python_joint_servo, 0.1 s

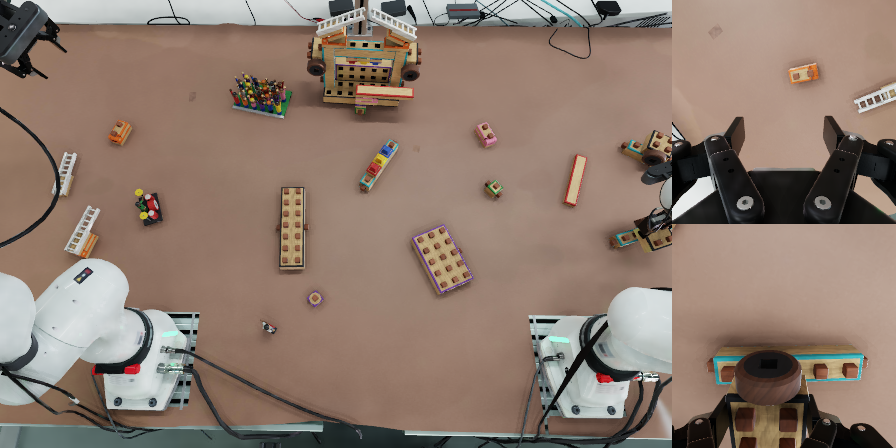R joints -18 -9 -15 -163 -24 149 -31, 272 -727 84, -15 -11 -98, 32 -95 6, 64. L joints 57 7 -37 -110 -4 122 142, 582 707 308, 14 -8 -99, -85 50 -16, 70. Camera -49 58 1044, 33 1 -95, 1 -100 -1
right.servo_j([-0.312, -0.151, -0.270, -2.838, -0.413, 2.594, -0.533])
right.gripper.move(0.064)
left.servo_j([0.993, 0.123, -0.653, -1.921, -0.065, 2.123, 2.475])
left.gripper.move(0.070)

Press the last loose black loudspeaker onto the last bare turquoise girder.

right.servo_j([-0.315, -0.122, -0.270, -2.844, -0.444, 2.631, -0.511])
right.gripper.move(0.023)
